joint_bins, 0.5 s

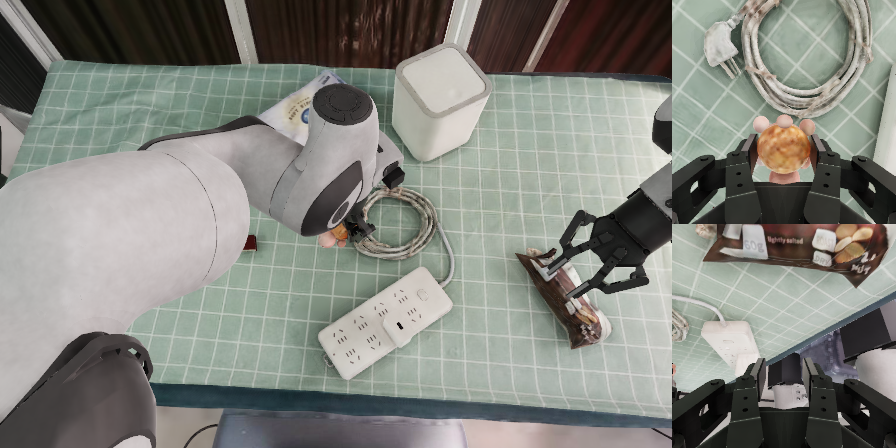R joints -33 21 6 -115 20 93 -24, 415 -361 147, -41 61 -68, -83 -55 0, 34. L joints -15 26 -12 -116 8 141 -24, 532 -24 80, -1 0 -100, -81 -59 1, 45. Camera 182 -33 863, 41 3 -91, 2 -100 -2

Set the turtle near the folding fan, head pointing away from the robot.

128 128 128 128 128 128 128 103 152 106 116 90 131 144 208 14
